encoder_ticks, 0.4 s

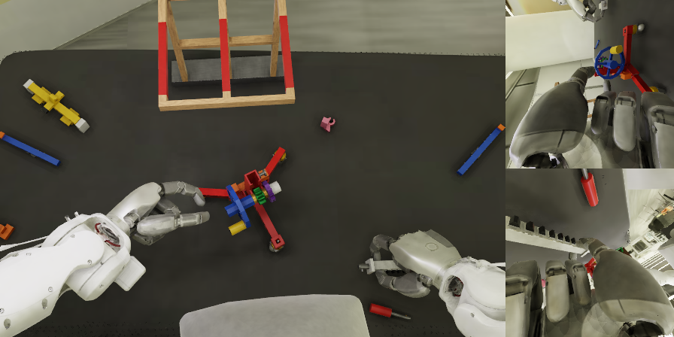R joints 107 -77 -55 120 -91 -12 -7, 309 -193 58, -7 41 -91, -100 -5 6, 13, tips -45 -80 193, -43 -100 194, -28 -73 100, -8 -77 94, 10 -85 84. L joints 94 -76 -29 121 -24 -14 -8, 380 128 167, 1 -92 -38, 73 27 -63, 29, tips -50 73 194, -48 111 192, -28 77 99, -7 79 94, 11 85 83. Camera 170 35 1015, 32 1 -95, 2 -100 0
3261,1167,1418,3418,1013,1911,1968,13,-45,-80,193,-43,-100,194,-28,-73,100,-8,-77,94,10,-85,84,3115,1185,1714,3421,1779,1888,1954,29,-50,73,194,-48,111,192,-28,77,99,-7,79,94,11,85,83

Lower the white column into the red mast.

3248,1225,1455,3373,1143,1914,2076,0,-45,-80,193,-43,-100,194,-28,-73,99,-8,-77,94,10,-85,84,3150,1217,1702,3445,1538,1866,1984,32,-49,74,194,-48,111,192,-28,77,99,-7,79,94,11,85,83
